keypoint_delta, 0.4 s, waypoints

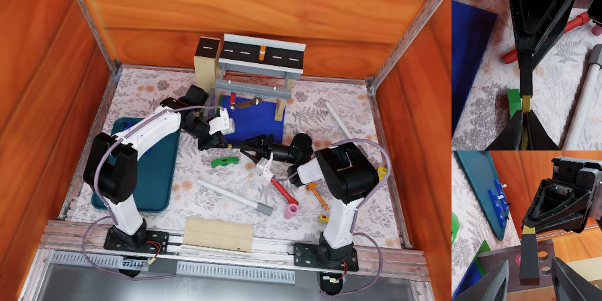R 73 806 442, -98 0 19, 4 -98 21, 36. L 9 799 443, 70 71 -11, 3 -19 -98, 6. Camera 940, 1 88 47, 100 -2 0

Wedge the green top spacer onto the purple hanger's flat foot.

R492501501500504502501495504 L500500500500501506500499494
